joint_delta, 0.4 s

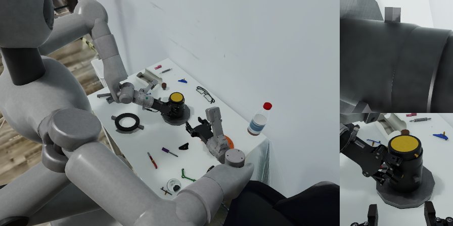R joints 59 73 -87 -80 69 -20 62, 417 -235 185, 23 92 -31, 97 -24 -1, 50. L joints -90 7 140 -100 139 -33 -36, 451 -81 81, 67 -54 -51, 41 -30 86, 8. Camera 21 -565 878, 39 49 -78, 78 -63 0

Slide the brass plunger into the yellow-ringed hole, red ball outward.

L501500502501502501497512
